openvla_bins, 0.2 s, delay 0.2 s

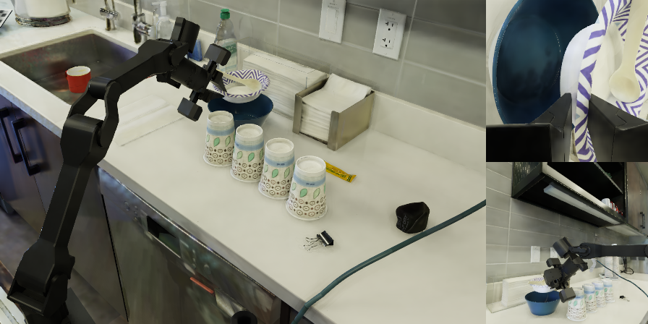R -54 -176 1193, 57 22 79, 46 -88 -8, 8. Camera 659, 0 -82 -57

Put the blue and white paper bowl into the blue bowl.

128 134 132 125 126 131 20
